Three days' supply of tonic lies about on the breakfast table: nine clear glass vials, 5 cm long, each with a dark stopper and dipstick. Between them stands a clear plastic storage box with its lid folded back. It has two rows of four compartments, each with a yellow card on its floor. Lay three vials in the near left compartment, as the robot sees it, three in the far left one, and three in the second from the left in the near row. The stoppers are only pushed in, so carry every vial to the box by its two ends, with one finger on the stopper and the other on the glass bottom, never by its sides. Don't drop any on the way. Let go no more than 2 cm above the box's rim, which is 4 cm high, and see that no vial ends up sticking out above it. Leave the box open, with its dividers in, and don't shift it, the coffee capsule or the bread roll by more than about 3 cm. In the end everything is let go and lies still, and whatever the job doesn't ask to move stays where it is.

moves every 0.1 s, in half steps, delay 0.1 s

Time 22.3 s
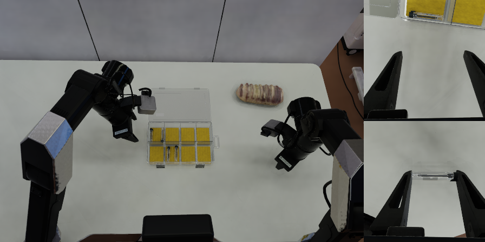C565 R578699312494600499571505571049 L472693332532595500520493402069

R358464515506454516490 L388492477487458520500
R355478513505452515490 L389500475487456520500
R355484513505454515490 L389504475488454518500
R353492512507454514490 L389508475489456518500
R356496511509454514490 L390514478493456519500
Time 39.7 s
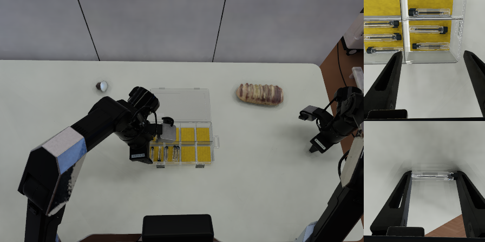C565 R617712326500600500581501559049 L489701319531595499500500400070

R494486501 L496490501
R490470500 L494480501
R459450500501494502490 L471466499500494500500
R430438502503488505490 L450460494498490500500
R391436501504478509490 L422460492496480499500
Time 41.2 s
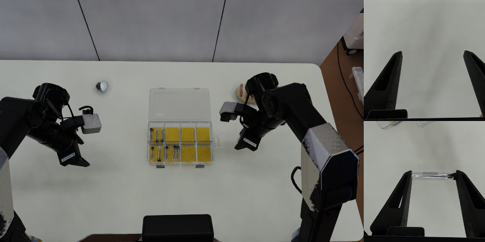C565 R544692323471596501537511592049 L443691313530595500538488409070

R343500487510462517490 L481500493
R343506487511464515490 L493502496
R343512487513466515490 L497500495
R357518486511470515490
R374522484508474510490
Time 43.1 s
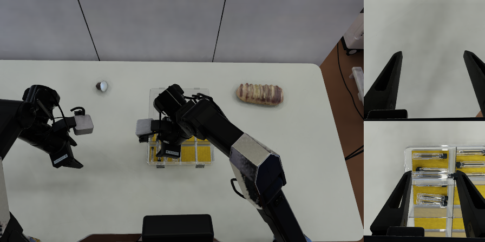C565 R493697321453588501502501600049 L441691312530595500540487409070

R495516495
R498514493
R499508496
R501504496
R500498498500500500521
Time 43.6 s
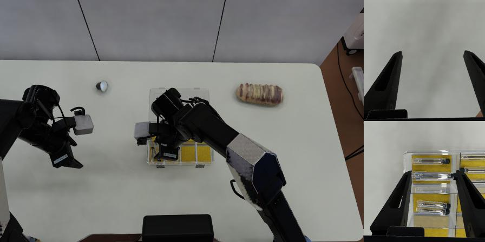C565 R492701320454589500502502600049 L441691312530595500540487409070

R500496500502500500521
R500498500502500500514
R502496499
R505486497
R503474497
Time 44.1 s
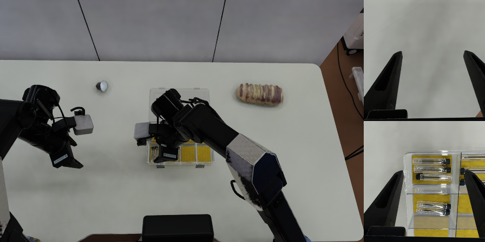C565 R492701320454589500502501600068 L441691312530595500540487409070

R510450492501500504500
R515432489502500509500
R522420487501500513500
R524416485503500515500
R525430490503502511500
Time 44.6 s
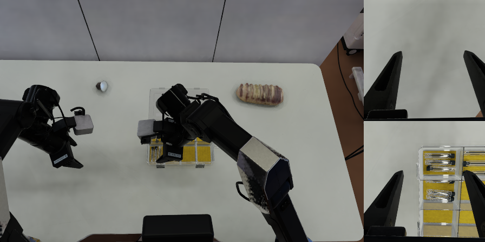C565 R495687316449586499501502600068 L441691312530595500540487409070

R523442489504502509500
R516462492502500507500
R511476497
R508492500
R506498501
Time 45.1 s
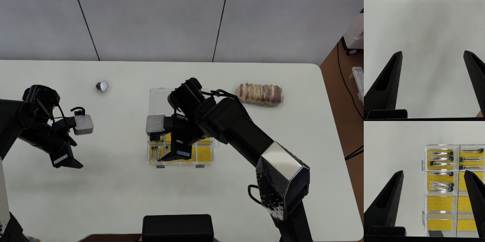C565 R498679315445583500502501600068 L441691312530595500540487409070

R504498501
R504498501
hold
hold
hold
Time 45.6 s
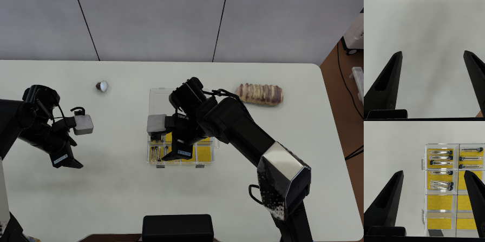C565 R498679315445583501502500600068 L441691312530595500540487409070

hold
hold
hold
hold
hold
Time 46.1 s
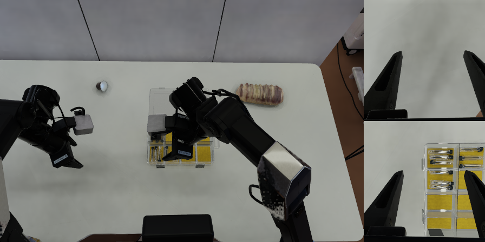C565 R498679315445583501502500600068 L441691312530595500540487409070

hold
hold
hold
hold
hold
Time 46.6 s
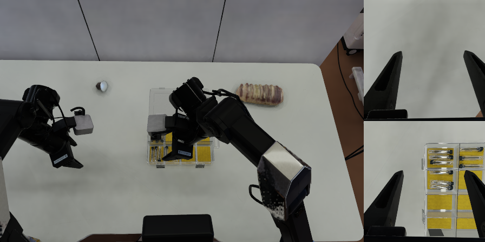C565 R498679315445583501502500600068 L441691312530595500540487409070

done
